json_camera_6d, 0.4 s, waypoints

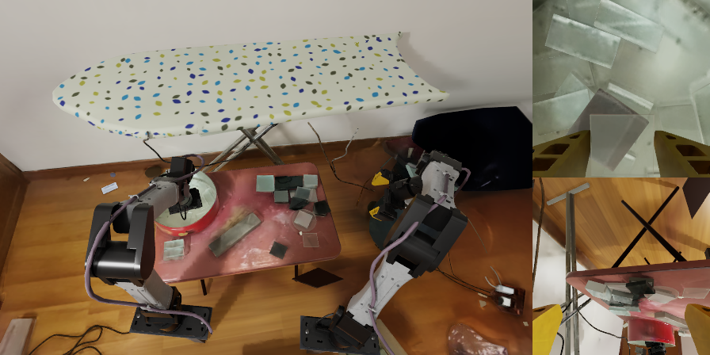R 343 63 884, -47 27 84, -23 88 -41, 94. L -269 88 941, -15 25 96, 95 -24 21, 46. Camera 868, 2 -57 -82
{"right": {"position": [0.343, 0.063, 0.884], "rotation": [0.851, 0.390, 0.351, -0.233, 0.880, -0.414], "gripper": 0.094}, "left": {"position": [-0.269, 0.088, 0.941], "rotation": [-0.281, -0.938, 0.201, 0.948, -0.240, 0.208], "gripper": 0.046}}

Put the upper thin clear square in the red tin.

{"right": {"position": [0.343, 0.063, 0.885], "rotation": [0.858, 0.374, 0.354, -0.217, 0.886, -0.409], "gripper": 0.094}, "left": {"position": [-0.278, 0.077, 0.934], "rotation": [-0.305, -0.940, 0.151, 0.937, -0.268, 0.225], "gripper": 0.042}}
